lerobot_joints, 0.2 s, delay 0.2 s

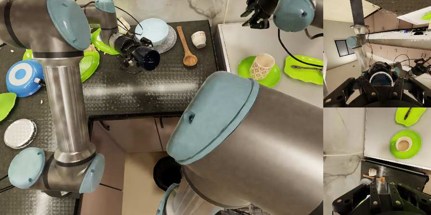R joints 68 -76 89 -118 -65 -128, 681 -202 284, 32 36 -88, -80 -40 -45, 29. L joints -85 -134 -81 -169 47 201, 464 102 234, -47 -83 31, 88 -47 5, 73. Camera 38 -145 794, 40 20 -89, 32 -95 -7
{"right_j1.pos": 68.1, "right_j2.pos": -76.3, "right_j3.pos": 89.1, "right_j4.pos": -118.0, "right_j5.pos": -65.2, "right_j6.pos": -128.1, "right_grip.pos": 33, "left_j1.pos": -85.1, "left_j2.pos": -134.4, "left_j3.pos": -81.1, "left_j4.pos": -169.3, "left_j5.pos": 47.1, "left_j6.pos": 200.9, "left_grip.pos": 84}

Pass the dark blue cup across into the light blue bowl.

{"right_j1.pos": 80.0, "right_j2.pos": -90.0, "right_j3.pos": 105.6, "right_j4.pos": -142.4, "right_j5.pos": -66.2, "right_j6.pos": -124.8, "right_grip.pos": 39, "left_j1.pos": -84.9, "left_j2.pos": -133.8, "left_j3.pos": -84.4, "left_j4.pos": -178.1, "left_j5.pos": 46.3, "left_j6.pos": 207.1, "left_grip.pos": 37}
